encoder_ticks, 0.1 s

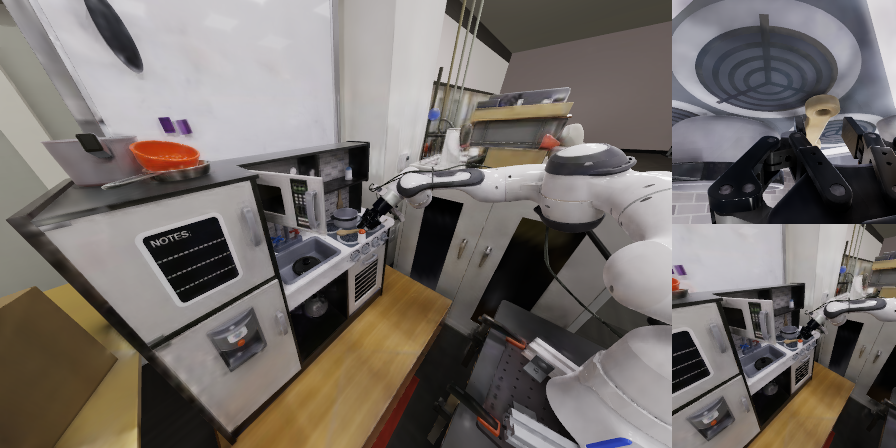R joints -72 82 72 -89 -38 132 -68, 726 -128 17, 35 60 -72, -85 52 2, 40. Camera 227 451 464, 67 -57 -48, -67 -74 -4
1224,2979,2867,1035,1615,3554,1276,40

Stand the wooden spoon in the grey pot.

1228,2981,2860,1033,1621,3574,1266,41
